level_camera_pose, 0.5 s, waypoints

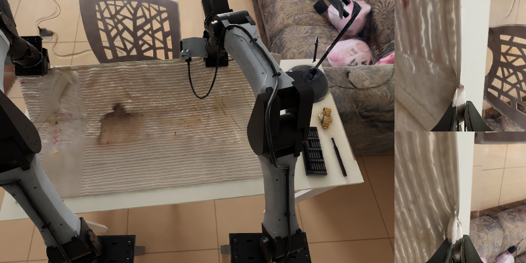R 74 596 546, -6 88 46, -9 -47 88, 9. L -411 587 479, -6 92 39, -9 -39 91, 9. Camera 728, 4 90 43, 100 -5 0
R518649386494588546491453588009 L397647370494592539491461591009

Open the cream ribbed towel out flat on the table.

R519663397496588548491452587000 L397662383496590543490457590000
